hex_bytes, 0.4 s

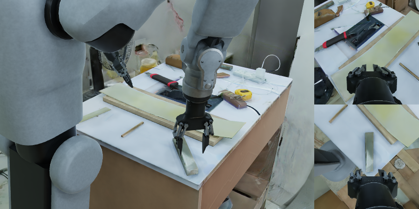R 98 530 734, -1 100 7, 99 0 17, 60. L -95 509 1135, 46 88 8, 17 1 -99, 24. Camera 597, 0 47 88, 100 -1 0

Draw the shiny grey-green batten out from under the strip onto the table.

7F88017738008008006607EF7FE7BA800800800C07
